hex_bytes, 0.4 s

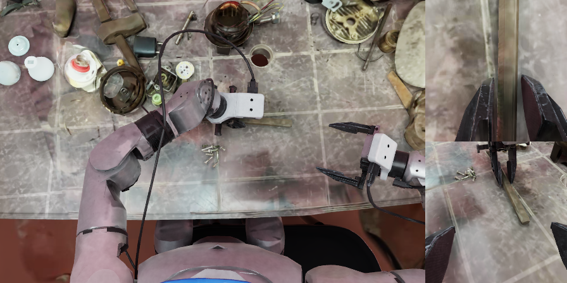R 218 591 61, -85 44 30, 34 1 94, 82. L 61 686 135, 55 83 -9, -8 -5 -100, 20. Camera 701, -1 99 12, 100 1 0

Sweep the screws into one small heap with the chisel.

80080080080080080000E8077FA7FF7F97FD807FFF
